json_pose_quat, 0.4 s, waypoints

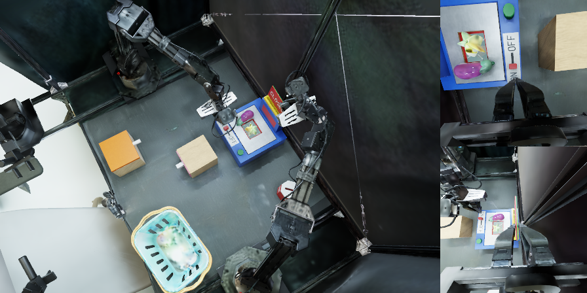R 383 -26 258, 1 72 -69, 100 -2 0, 4. L 202 88 95, 0 -34 -94, -100 2 -1, 0. Camera -33 -301 1193, 15 26 -95, 86 -50 0
{"right": {"position": [0.383, -0.026, 0.258], "rotation": [0.276, -0.656, -0.644, -0.280], "gripper": 0.004}, "left": {"position": [0.202, 0.088, 0.095], "rotation": [0.121, 0.687, -0.705, 0.125], "gripper": 0.000}}

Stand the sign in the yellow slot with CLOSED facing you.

{"right": {"position": [0.383, -0.025, 0.257], "rotation": [0.276, -0.655, -0.645, -0.279], "gripper": 0.000}, "left": {"position": [0.204, 0.087, 0.094], "rotation": [0.124, 0.690, -0.702, 0.125]}}
